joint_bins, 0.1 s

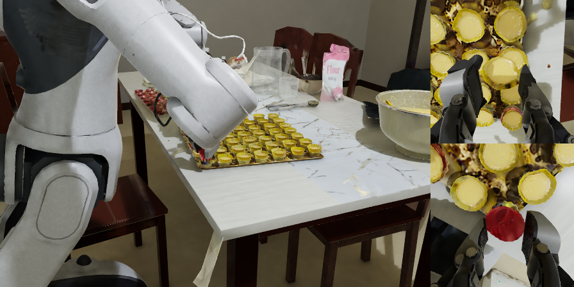R joints -41 -53 5 -124 -50 51 73, 263 -38 50, 29 19 -94, 56 -83 1, 40. L joints 5 -32 18 -114 39 -33 -39, 297 162 79, -4 -33 -94, -99 14 0, 36. Camera -46 -941 450, 32 87 -37, 94 -35 0

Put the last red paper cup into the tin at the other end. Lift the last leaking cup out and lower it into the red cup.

124 128 131 129 125 126 129 75 128 128 128 128 128 128 128 70
